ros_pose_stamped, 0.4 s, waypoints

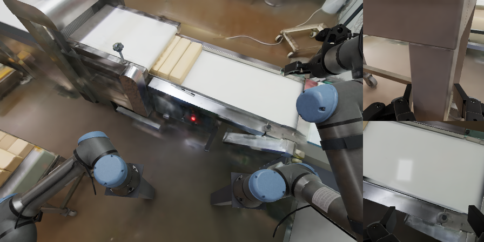R 368 -371 427, 49 0 -87, -1 -100 -1, 88. L -169 952 -367, 94 13 -32, 14 -99 0, 53. Camera -119 29 920, 46 2 -89, 9 -100 2
right_pose: {position: {x: 0.3685, y: -0.3710, z: 0.4268}, orientation: {x: -0.967, y: 0.007, z: -0.256, w: 0.002}}
right_gripper: {position: 0.0875}
left_pose: {position: {x: -0.1686, y: 0.9520, z: -0.3673}, orientation: {x: -0.809, y: -0.058, z: -0.584, w: 0.041}}
left_gripper: {position: 0.0531}

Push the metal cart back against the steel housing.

right_gripper: {position: 0.0876}
left_pose: {position: {x: -0.1594, y: 0.9515, z: -0.3656}, orientation: {x: -0.809, y: -0.059, z: -0.583, w: 0.041}}
left_gripper: {position: 0.0526}
